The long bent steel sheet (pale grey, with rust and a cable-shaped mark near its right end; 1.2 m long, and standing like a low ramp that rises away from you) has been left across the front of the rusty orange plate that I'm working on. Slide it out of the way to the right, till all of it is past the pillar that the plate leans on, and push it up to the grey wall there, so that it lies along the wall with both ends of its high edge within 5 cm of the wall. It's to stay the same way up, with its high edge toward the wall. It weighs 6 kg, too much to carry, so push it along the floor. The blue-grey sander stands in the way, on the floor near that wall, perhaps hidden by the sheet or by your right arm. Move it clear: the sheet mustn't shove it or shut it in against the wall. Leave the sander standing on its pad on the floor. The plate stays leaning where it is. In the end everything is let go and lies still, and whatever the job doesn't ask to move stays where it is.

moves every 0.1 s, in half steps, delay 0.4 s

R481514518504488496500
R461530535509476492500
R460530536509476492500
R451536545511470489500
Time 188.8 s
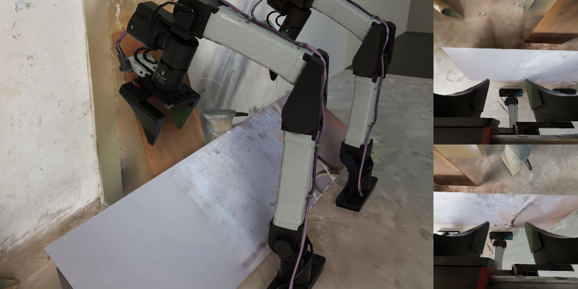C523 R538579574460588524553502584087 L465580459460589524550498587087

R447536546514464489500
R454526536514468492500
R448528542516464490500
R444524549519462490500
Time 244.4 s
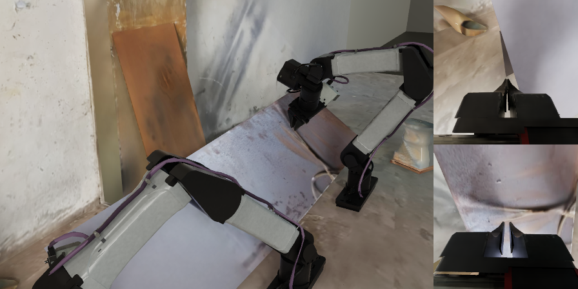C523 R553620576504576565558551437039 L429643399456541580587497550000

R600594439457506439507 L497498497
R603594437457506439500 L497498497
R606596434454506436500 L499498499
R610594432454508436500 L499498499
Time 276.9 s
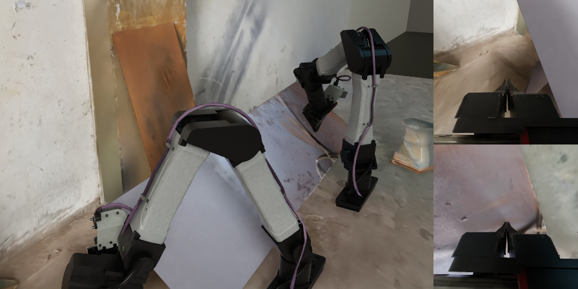C523 R580639616534581548558522422000 L434643440458517589590498543000

R452504525506534509500 L530510540506512489500
R440504533510540516500 L539510552509514486500
R432506539517538526500 L549512562512516483500
R426508541522526537500 L551512567514518483500
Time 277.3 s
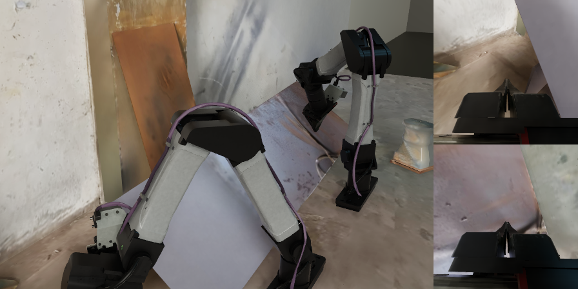C523 R580639616535581547557522421000 L434642440459517589591499542000

R420508547523514539500 L555512572516520482500
R420508550522506537500 L558512574516520482500
R420508555521500536500 L560512576514520483500
R420508558519498534500 L562512579514520483500
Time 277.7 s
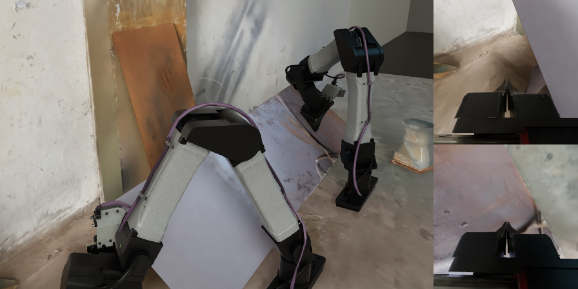C523 R580638616547579539543518412000 L434642440459518589591500542000

R420508561519496534500 L561510580514520483500
R420510564521496536500 L562510582514520483500
R421510565521494536500 L564510583514522483500
R423512564521494536500 L565510584514522483500
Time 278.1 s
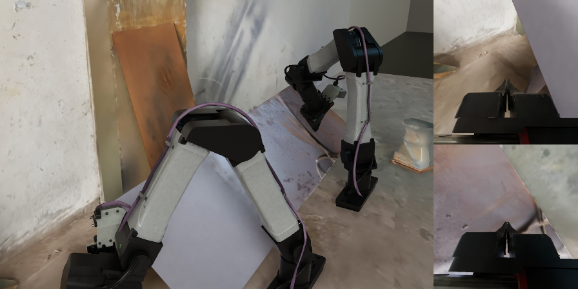C523 R580638616547579538540519410000 L434642440459518589591500542000

R424512565519494534500 L565510584514522483500
R423512567518494536500 L568510587514522483500
R424514568518492536500 L568510587514522483500
R424514565518492536500 L568510587516522485500
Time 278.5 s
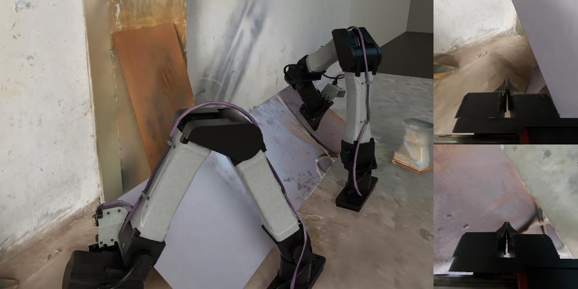C523 R579638617548579538539519410000 L435642441459518589591500542000

R425516564518492536500 L567510586516522485500
R426516561516490534500 L567510586516522485500
R427518563516490534500 L567510586514524483500
R428518561515490536500 L568510587514524483500
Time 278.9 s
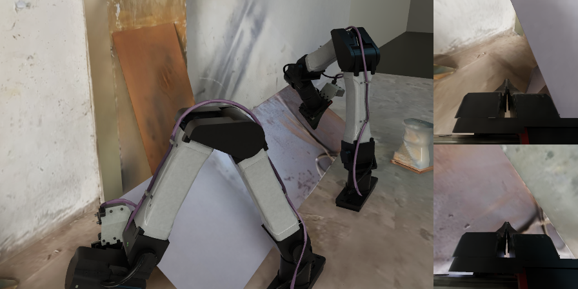C523 R579638620548579539539520410000 L436642443459518589591500542000

R428520561514490534500 L569510586514524486500
R428520561514490534500 L571510587514524486500
R427522560514490534500 L571510587514526486500
R427522557514490534500 L569510586514526486500
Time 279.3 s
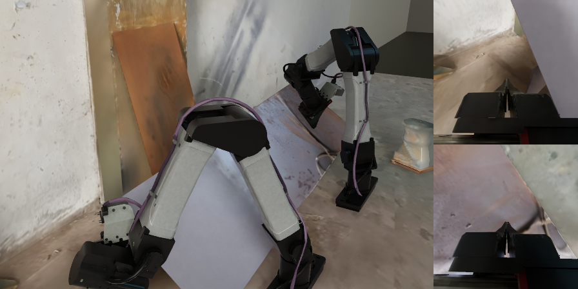C523 R579637622547579540540521411000 L436642444458518589591500542000

R428524555512490533500 L571510585514526486500
R428524555512490533500 L571510585514526486500
R430526557512490533500 L572510586516526485500
R428526555512490533500 L574508585516526485500
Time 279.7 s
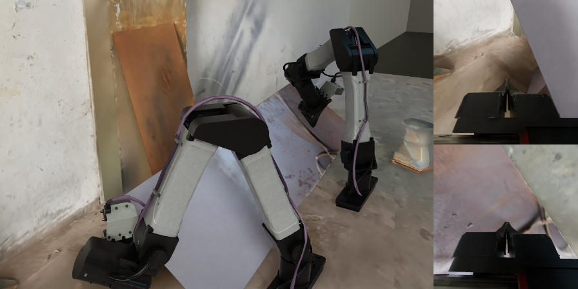C523 R579637624547579540540522411000 L437642445459518589591500542000

R430526554512490533500 L574508585514526486500
R430528554511488534500 L574508585514526486500
R430528554509488533500 L575508586516526488500
R430530554509488533500 L575508586516526488500
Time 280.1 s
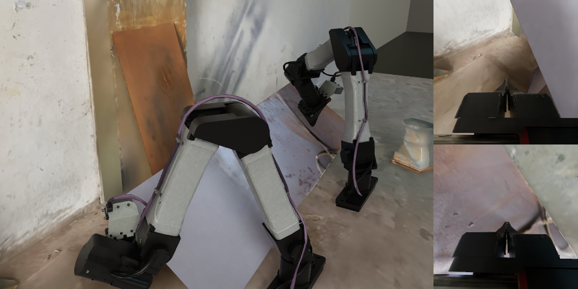C523 R579637626547578541540523411000 L438643447459518589591500542000

R430530551509488533500 L574508585516528488500
R429532550509488533500 L574508585516528488500
R430532548508488531500 L574508582516528488500
R429532550508488531500 L575508583516528488500
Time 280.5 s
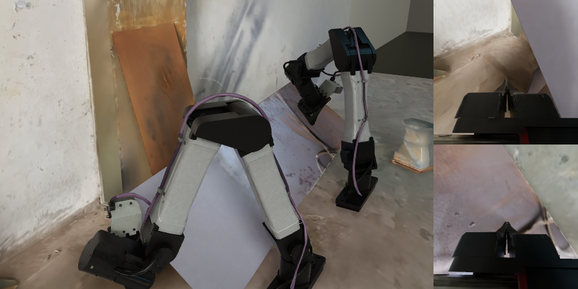C523 R579637628546578542540524411000 L439643448459518589591500542000

R430534551508488531500 L576508585514528489500
R430534548508488531500 L576508585514528489500
R430536548508488531500 L576508585514530489500
R430536546507488533500 L577508582514530489500
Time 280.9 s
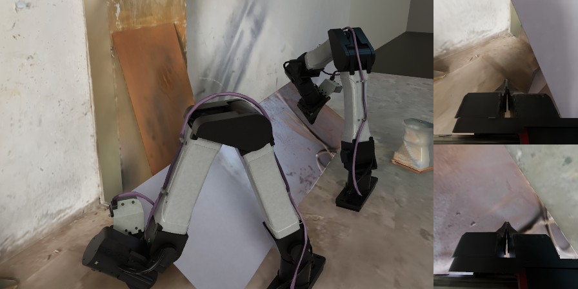C523 R579636630546578542541524412000 L440643449459518589591500542000

R430538546505488531500 L577506582514530489500
R430538546505488531500 L578508583514530489500
R430538546505488531500 L578506583514530489500
R430540546505488531500 L579506582513530490500
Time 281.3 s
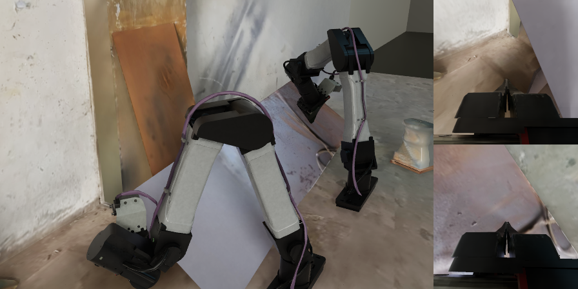C523 R579636632546578543541525412000 L441643451459518589591500542000

R430540543505486531500 L579506582513530490500
R430542543505486531500 L579506582513530490500
R429542541505486531500 L578506580514532492500
R430542540504486530500 L578506580514532492500
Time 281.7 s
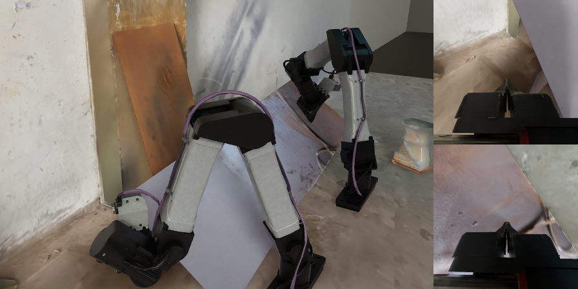C523 R579636635545578543541525412000 L442643452459519589591500542000

R430544540504486530500 L578506580514532492500
R429544541502486531500 L579506582514532492500
R429546541501486530500 L581506580511532492500
R429546541501486530500 L581506580511532492500
